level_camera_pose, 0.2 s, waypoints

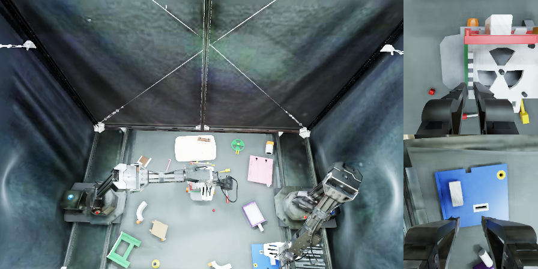R 336 1193 4, -13 99 -7, -99 -12 11, 29. L 37 1155 280, -1 100 0, 7 0 100, 6. Camera 1254, 2 90 44, 100 -2 0
R584798251487599493401488511029 L509789320499600500507500600006

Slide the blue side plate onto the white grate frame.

R587799246493600499400493503029 L510789319500600500507500600000
